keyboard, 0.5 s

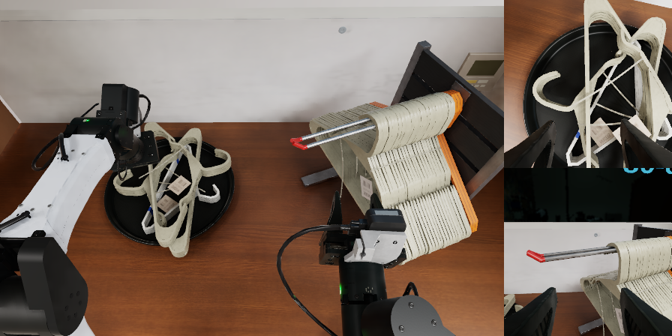R 147 415 249, 7 -14 99, 100 0 -8, 52. L -269 583 478, -15 84 52, 97 1 26, 53. Camera 779, -1 80 60, 100 1 0

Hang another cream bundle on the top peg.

R> x1 L> a8 f91 w18 k6 q1 l2 x1
